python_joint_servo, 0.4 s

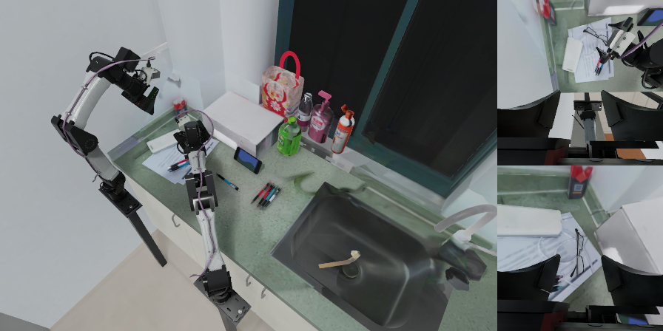R joints 54 150 127 0 -3 -20, 418 264 274, 49 78 -39, 87 -40 30, 87. L joints 11 85 111 -87 4 10, 275 357 507, 50 2 -87, 0 -100 -3, 87. Camera -149 -566 1312, 46 40 -79, 65 -76 0
right.servo_j([0.942, 2.625, 2.217, 0.001, -0.059, -0.355])
right.gripper.move(0.087)
left.servo_j([0.189, 1.479, 1.933, -1.511, 0.070, 0.175])
left.gripper.move(0.087)

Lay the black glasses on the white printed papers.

right.servo_j([0.923, 2.456, 2.165, -0.019, -0.058, -0.334])
